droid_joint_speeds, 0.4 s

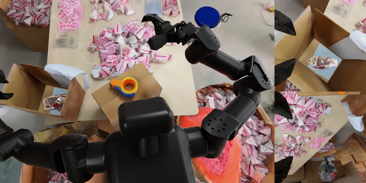R joints -65 -56 52 -125 0 31 52, 546 -81 589, 56 55 -61, 64 19 75, 95. L joints -35 63 5 -49 -28 -20 -92, 427 671 403, 25 -12 -96, -93 -31 -20, 65. Camera 3 27 1342, 30 -4 -95, -15 -99 0

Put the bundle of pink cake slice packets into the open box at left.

[0.00, 0.00, 0.00, 0.00, 0.00, 0.00, 0.00, 0.00, 0.01, 0.00, 0.00, -0.02, 0.01, 0.01, 0.00, 0.32]
